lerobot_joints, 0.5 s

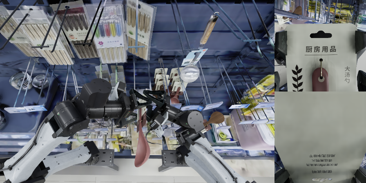R joints 31 35 21 41 -38 -54, 157 -17 1190, 30 89 35, 21 -42 88, 70. L joints -51 53 77 -54 22 -83, 115 -13 1198, 21 -86 -47, 21 -43 88, 94. Camera -102 -6 1707, 49 1 -87, 1 -100 -1
{"right_j1.pos": 30.6, "right_j2.pos": 35.5, "right_j3.pos": 20.9, "right_j4.pos": 41.0, "right_j5.pos": -38.0, "right_j6.pos": -53.6, "right_grip.pos": 71, "left_j1.pos": -51.0, "left_j2.pos": 53.4, "left_j3.pos": 77.0, "left_j4.pos": -54.1, "left_j5.pos": 22.3, "left_j6.pos": -83.0, "left_grip.pos": 95}

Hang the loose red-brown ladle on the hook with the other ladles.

{"right_j1.pos": 30.6, "right_j2.pos": 35.5, "right_j3.pos": 20.9, "right_j4.pos": 41.0, "right_j5.pos": -38.0, "right_j6.pos": -53.6, "right_grip.pos": 66, "left_j1.pos": -50.9, "left_j2.pos": 53.2, "left_j3.pos": 77.2, "left_j4.pos": -54.3, "left_j5.pos": 22.2, "left_j6.pos": -83.1, "left_grip.pos": 96}
